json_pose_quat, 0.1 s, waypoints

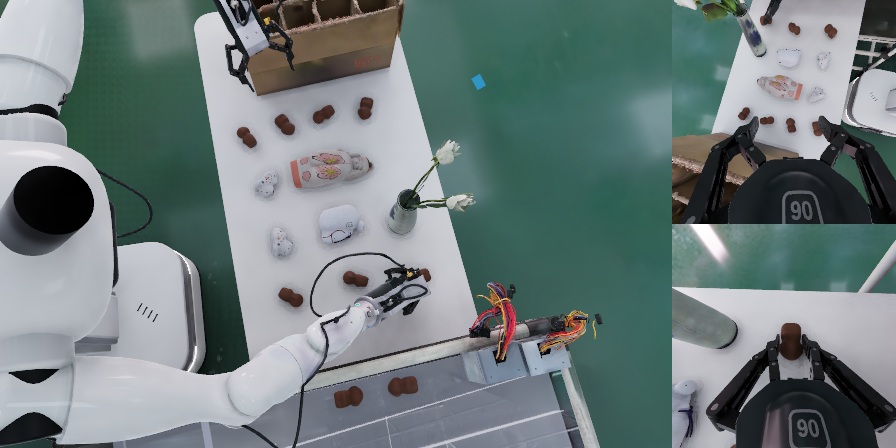R 643 -66 25, 65 31 -69, 26 -95 -18, 40. L 354 401 287, 26 -47 -84, -94 -32 -12, 98. Camera 404 -215 1333, 4 24 -97, 99 -15 0
{"right": {"position": [0.643, -0.066, 0.025], "rotation": [0.132, -0.916, -0.091, -0.368], "gripper": 0.040}, "left": {"position": [0.354, 0.401, 0.287], "rotation": [0.116, 0.769, -0.574, 0.256], "gripper": 0.098}}

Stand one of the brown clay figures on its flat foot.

{"right": {"position": [0.644, -0.067, 0.025], "rotation": [0.134, -0.913, -0.089, -0.374], "gripper": 0.000}, "left": {"rotation": [0.115, 0.769, -0.574, 0.256]}}
